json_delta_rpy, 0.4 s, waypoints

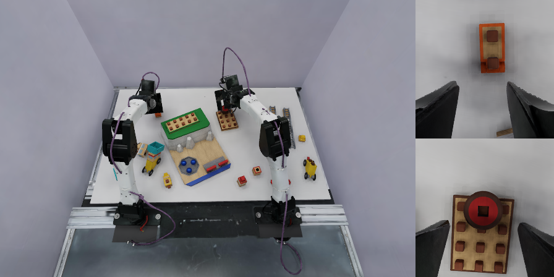R 546 -106 92, 64 17 -75, 27 -96 1, 76. L 527 286 72, 62 11 -78, 16 -99 -1, 56. Camera -173 14 950, 51 -2 -86, -1 -100 1

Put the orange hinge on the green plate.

{"right": {"position": {"x": 2.0, "y": 1.8, "z": 42.5}, "rotation": {"roll": 1.4, "pitch": -3.9, "yaw": 0.0}}, "left": {"position": {"x": 21.8, "y": -8.8, "z": 7.2}, "rotation": {"roll": 0.1, "pitch": -4.4, "yaw": 1.0}, "grip": 0.61}}
